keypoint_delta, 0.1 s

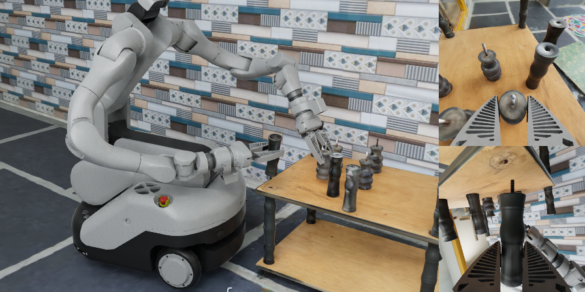R 197 607 1633, 92 -4 39, -39 -18 90, 47. L 385 663 1692, 41 78 -46, -75 0 -67, 57. Base. Camera 1118, 0 34 94, 100 0 0

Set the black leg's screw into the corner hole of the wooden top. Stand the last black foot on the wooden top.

R502498504483494540518513460 L509501493527500526468500473 B500500500
